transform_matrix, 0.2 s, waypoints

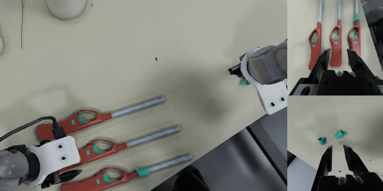R 248 -318 38, 21 -16 -96, 11 98 -14, 25. L 275 69 39, -14 -56 -82, -97 25 0, 43. Camera 157 -11 827, 19 -12 -97, -54 -84 0
right matrix: -0.970 0.111 0.214 0.248 0.078 0.985 -0.157 -0.318 -0.229 -0.136 -0.964 0.038; gripper: 0.025
left matrix: -0.199 -0.969 -0.143 0.275 -0.792 0.246 -0.559 0.069 0.577 0.002 -0.817 0.039; gripper: 0.043

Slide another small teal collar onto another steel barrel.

right matrix: -0.967 0.054 0.251 0.252 0.003 0.980 -0.200 -0.345 -0.256 -0.192 -0.947 0.040; gripper: 0.026
left matrix: -0.205 -0.968 -0.141 0.278 -0.792 0.249 -0.558 0.068 0.575 -0.003 -0.818 0.040; gripper: 0.044
